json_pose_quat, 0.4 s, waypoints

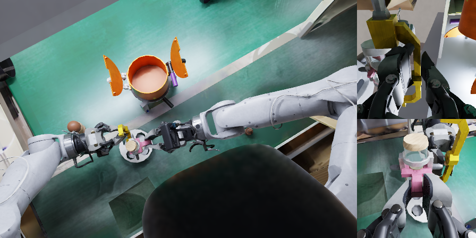R 311 70 216, 13 97 -19, 99 -13 2, 14. L 379 132 172, -11 -99 -10, 99 -11 2, 8. Camera 192 19 1037, 18 -7 -98, -37 -93 0
{"right": {"position": [0.311, 0.070, 0.216], "rotation": [0.415, -0.575, -0.515, -0.482], "gripper": 0.014}, "left": {"position": [0.379, 0.132, 0.172], "rotation": [0.452, 0.556, 0.490, -0.496], "gripper": 0.008}}

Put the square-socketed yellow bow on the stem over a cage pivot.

{"right": {"position": [0.314, 0.085, 0.215], "rotation": [0.409, -0.576, -0.518, -0.482], "gripper": 0.000}, "left": {"gripper": 0.000}}
